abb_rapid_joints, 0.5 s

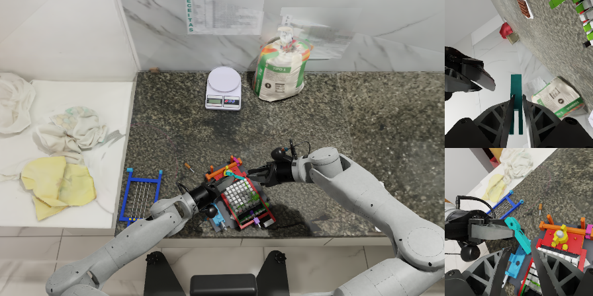R joints 27 -31 -46 -98 102 24 36, 450 -102 223, 18 80 -58, 74 -50 -46, 28. L joints 63 -45 -32 -106 76 -3 6, 454 -52 189, 56 -83 -5, 43 34 -84, 13. Camera 8 12 1236, 47 -2 -88, -2 -100 2
T_ROB_R: MoveAbsJ [27.2,-30.8,-45.7,-97.9,102.1,24.0,36.0], vmax, fine, tool0;
T_ROB_R: g_MoveTo 28.0;
T_ROB_L: MoveAbsJ [62.9,-44.5,-31.9,-105.9,76.4,-2.6,6.3], vmax, fine, tool0;
T_ROB_L: g_MoveTo 12.9;

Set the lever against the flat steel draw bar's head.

T_ROB_R: MoveAbsJ [24.9,-33.3,-45.9,-92.3,85.5,7.2,47.2], vmax, fine, tool0;
T_ROB_R: g_MoveTo 27.1;
T_ROB_L: MoveAbsJ [69.1,-46.5,-37.4,-113.6,60.6,3.0,-8.3], vmax, fine, tool0;
T_ROB_L: g_MoveTo 0.0;
